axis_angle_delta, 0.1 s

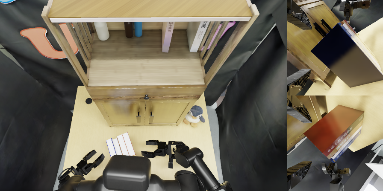R 233 -50 254, 9 96 -28, -66 27 70, 105. L 208 212 255, 73 -63 -26, 30 64 -71, 105. Camera 61 -46 1408, 43 -1 -90, 0 -100 1

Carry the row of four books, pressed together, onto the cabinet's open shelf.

right position: 0.0 1.2 0.1; rotation: 0.54 -0.22 0.81 2.6
left position: -0.4 -0.7 -0.1; rotation: -0.07 -0.49 -0.87 1.3
